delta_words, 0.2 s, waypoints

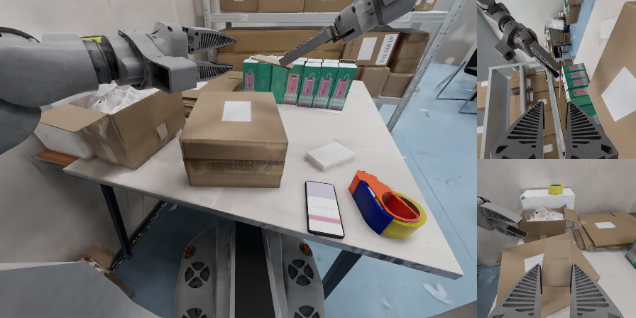R 122 109 531, -78 56 28, 36 4 93, 55. L -24 88 482, 71 10 70, -18 98 4, 43. Base. Camera 1162, -1 63 78, 100 2 0

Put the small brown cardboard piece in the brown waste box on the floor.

R left 32 up 17 near 25 tipaway 1 ccw 1 close 41 L tipaway 0 open 1 B500500500
